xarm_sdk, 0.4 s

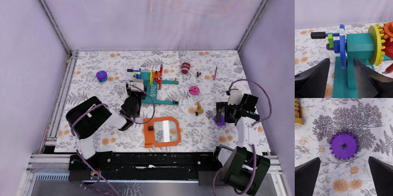R 223 -371 79, 60 3 -80, 5 -100 0, 84. L 372 79 165, 99 -8 8, -7 -100 -5, 39. Camera -194 15 965, 51 2 -86, 1 -100 -1
right.set_servo_cartesian([223.4, -371.5, 78.8, 179.9, -36.7, 2.8])
right.set_gripper_position(843)
left.set_servo_cartesian([372.1, 79.2, 165.3, -29.0, -84.6, -155.2])
left.set_gripper_position(396)

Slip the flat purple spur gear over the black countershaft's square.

right.set_servo_cartesian([223.4, -371.4, 78.7, 179.9, -36.6, 2.8])
right.set_gripper_position(847)
left.set_servo_cartesian([387.0, 75.4, 173.1, -2.9, -84.1, -181.7])
left.set_gripper_position(401)
